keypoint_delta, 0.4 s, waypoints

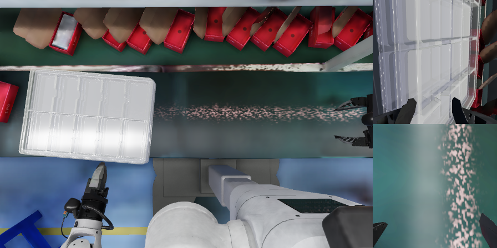R 470 742 63, -47 88 1, 2 0 100, 82. L -265 781 -77, 6 46 89, 4 -89 46, 36. Camera 870, 0 100 8, 100 0 0

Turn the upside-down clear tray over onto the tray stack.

R500500500500500500500500500 L496473467500498502499506497
